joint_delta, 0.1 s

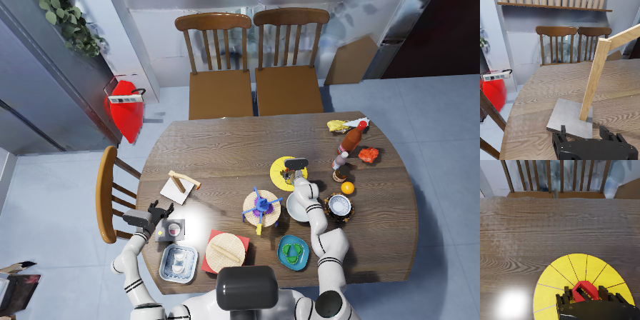R joints 51 109 -87 -29 -151 -37 182, 573 -255 34, 59 3 -81, 4 -100 0, 56. L joints 3 -121 60 95 126 63 -130, 417 320 122, 78 -22 -59, -26 -97 3, 64. Camera 71 -10 1302, 42 -1 -91, -5 -100 -2

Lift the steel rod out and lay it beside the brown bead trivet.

R485492495438485455524499
